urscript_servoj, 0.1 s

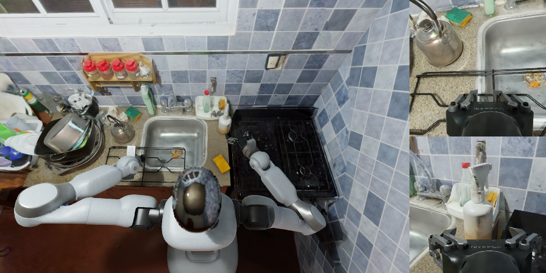R joints -69 34 15 125 57 -29 12, 525 -192 276, 85 37 -37, 40 -92 0, 102. L joints 61 31 1 -141 -126 13 -38, 371 363 251, 56 12 -82, 0 -99 -14, 32. Camera -130 -22 1406, 47 0 -88, 0 -100 0
servoj([-1.1956, 0.5880, 0.2682, 2.1793, 0.9900, -0.5021, 0.2127]) # right
rq_move(0) # right
servoj([1.0600, 0.5452, 0.0103, -2.4523, -2.1938, 0.2265, -0.6661]) # left
rq_move(176) # left

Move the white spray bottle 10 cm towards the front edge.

servoj([-1.1585, 0.5943, 0.2305, 2.1653, 0.9838, -0.5045, 0.2135]) # right
rq_move(175) # left
